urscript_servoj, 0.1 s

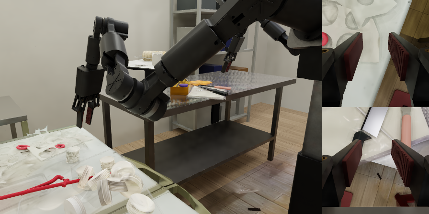R joints -51 59 107 -85 37 108 -1, 669 -352 154, 33 9 -94, 27 -96 1, 41. L joints 58 62 -95 -86 -29 102 -40, 560 602 65, 27 11 -96, 33 -94 -1, 34. Camera -324 926 394, 75 -59 -29, -62 -79 -1
servoj([-0.8976, 1.0359, 1.8664, -1.4921, 0.6428, 1.8933, -0.0237]) # right
rq_move(134) # right
servoj([1.0210, 1.0899, -1.6608, -1.4945, -0.5035, 1.7744, -0.6906]) # left
rq_move(153) # left

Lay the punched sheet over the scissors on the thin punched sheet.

rq_move(130) # right
servoj([1.0211, 1.0944, -1.6577, -1.4943, -0.5033, 1.7735, -0.6907]) # left
rq_move(147) # left
